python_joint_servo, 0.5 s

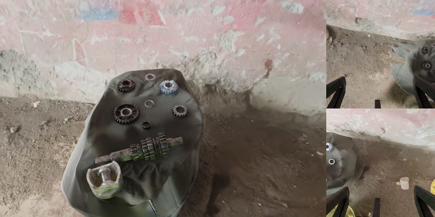R joints -6 78 96 -82 -4 -8, 285 -329 298, 43 3 -90, 5 -100 0, 90. L joints 11 75 92 -75 8 4, 292 341 308, 54 -4 -84, 5 -100 8, 96. Camera -22 -17 408, 66 -3 -75, -2 -100 2
right.servo_j([-0.109, 1.366, 1.669, -1.434, -0.073, -0.142])
right.gripper.move(0.090)
left.servo_j([0.185, 1.303, 1.599, -1.313, 0.137, 0.069])
left.gripper.move(0.096)

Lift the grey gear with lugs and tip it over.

right.servo_j([0.273, 1.655, 1.633, -1.323, -0.030, -0.017])
right.gripper.move(0.075)
left.servo_j([0.006, 0.915, 1.002, -0.647, 0.404, -0.533])
left.gripper.move(0.084)
